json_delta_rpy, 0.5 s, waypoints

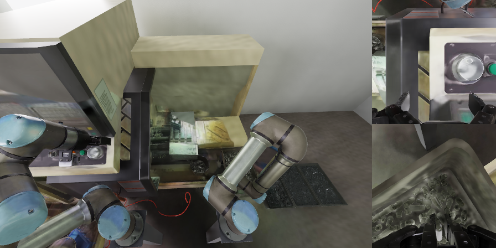R 308 -431 119, 3 -2 -100, 57 82 0, 15. L 258 340 762, 49 -2 -87, 2 100 -1, 87. Camera -108 -28 1266, 68 -2 -74, -4 -100 -1

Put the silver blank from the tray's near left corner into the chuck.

{"right": {"position": {"x": -2.1, "y": 2.3, "z": 5.4}, "rotation": {"roll": -0.1, "pitch": -0.1, "yaw": -0.1}}}
